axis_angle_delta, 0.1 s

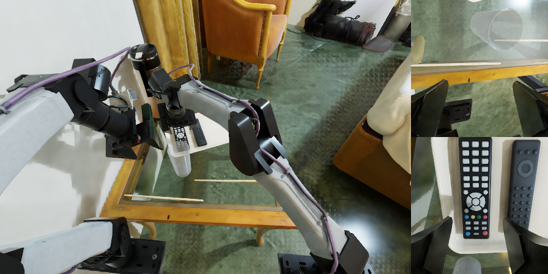R 413 173 74, 51 20 -84, 35 -94 0, 68. L 215 210 186, 43 -29 -86, 12 -92 37, 86. Camera -88 -2 567, 68 11 -73, 10 -99 -5

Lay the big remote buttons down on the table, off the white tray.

right position: -0.3 0.1 -0.6; rotation: -0.73 0.59 0.34 0.9; gripper: 6.9
left position: 0.1 0.0 0.3; rotation: -0.39 -0.89 -0.22 0.3; gripper: 8.7
